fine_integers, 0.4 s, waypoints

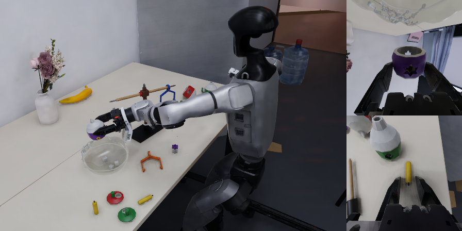R 237 -426 11, 71 9 -70, 13 -99 0, 31. L 391 327 159, 68 68 -27, -71 70 -4, 60. Camera -264 889 718, 46 -72 -52, -84 -54 0
23728,-42640,1080,-28424,-1866,-11955,3081,39143,32715,15881,-7502,17151,5220,5994

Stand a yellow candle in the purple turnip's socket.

23308,-43246,1011,-28660,-1734,-11765,0,39141,32695,15855,-7500,17162,5218,4522
